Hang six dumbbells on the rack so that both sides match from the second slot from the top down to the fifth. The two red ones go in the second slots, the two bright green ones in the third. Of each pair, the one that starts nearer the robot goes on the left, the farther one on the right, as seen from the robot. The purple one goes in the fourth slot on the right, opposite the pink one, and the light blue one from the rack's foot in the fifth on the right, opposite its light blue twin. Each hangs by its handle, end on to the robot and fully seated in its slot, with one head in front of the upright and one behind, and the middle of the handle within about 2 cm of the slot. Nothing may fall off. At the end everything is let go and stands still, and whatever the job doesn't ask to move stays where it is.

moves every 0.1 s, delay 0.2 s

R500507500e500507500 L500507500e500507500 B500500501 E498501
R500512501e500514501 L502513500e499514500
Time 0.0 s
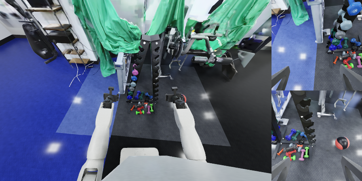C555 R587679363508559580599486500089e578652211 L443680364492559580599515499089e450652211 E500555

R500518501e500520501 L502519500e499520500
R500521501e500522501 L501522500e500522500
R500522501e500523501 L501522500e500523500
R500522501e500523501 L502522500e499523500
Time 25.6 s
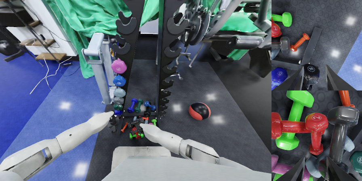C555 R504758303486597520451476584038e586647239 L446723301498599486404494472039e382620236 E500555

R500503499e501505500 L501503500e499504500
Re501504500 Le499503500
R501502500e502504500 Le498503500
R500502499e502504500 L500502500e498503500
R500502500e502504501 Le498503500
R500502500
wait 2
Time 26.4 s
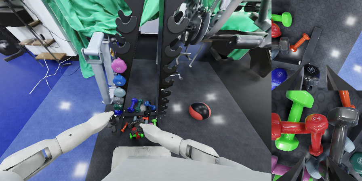C555 R506753304486597519450476583038e588643241 L447719301498599486404494471039e385616235 E500555

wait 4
R501509503
R502516505499501501500
R501524507
R499528509
R496530509
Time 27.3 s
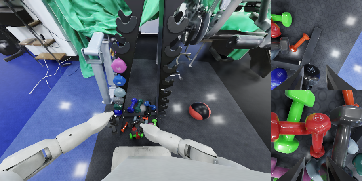C555 R506758304486597519450477584038e586643241 L447719301498599486404494471039e385616235 E500555

R493529508
R492526506
R493522505
R495518505
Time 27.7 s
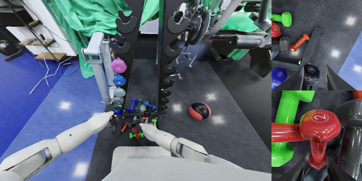C555 R506768307486597519450477584038e576644243 L447719301498599486404494471039e385616235 E500555

R496515505
R497510503
R497505502
R498503501
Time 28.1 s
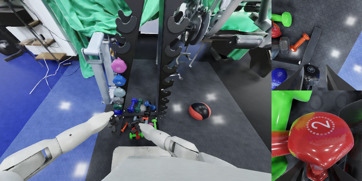C555 R505776309486597519450477584038e565644245 L448719301498599486404494471039e385616235 E500555

R500502501
R500501501500500500462
R500501501500500500462
R501502499499500500472
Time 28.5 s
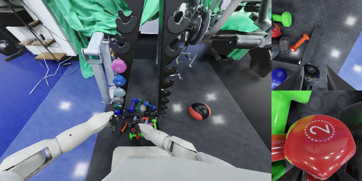C555 R504776309486597519450476584033e563644246 L448719301498599486404494471039e385616235 E500555

R501502499500500500472
R500501499500500500472
R498496498
R496490497
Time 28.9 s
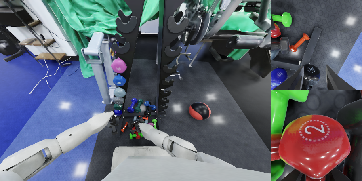C555 R504776310486597519451476584029e564644246 L448719301498599486404494471039e385616235 E500555

R492479496
R487471496
R483462495502499503490
R483456497503499503490
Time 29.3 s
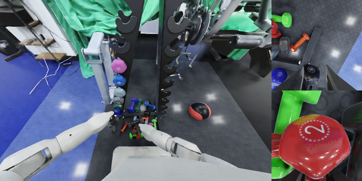C555 R505773305489598516451480585029e570644244 L448719301498599486404495471039e385616235 E500555

R487458498503500502490
R491464499503500502490
R492473500503500502490
R492479501503500502490
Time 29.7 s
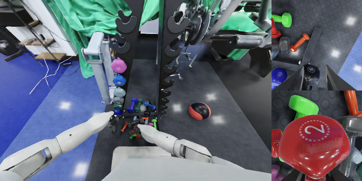C555 R501759301487598516451480585029e581644241 L448719301498599486404495471039e385616235 E500555

R493487504503500501490
R492491506503499502490
R493494507503499502490
R493493508503500502490
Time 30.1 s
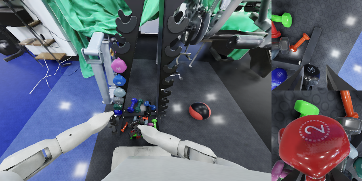C555 R501754299487598516451480585029e586644240 L448719301498599486404495471039e385616235 E500555

R492493508503500502490
R491493508503500502490
R492495507
R495497506
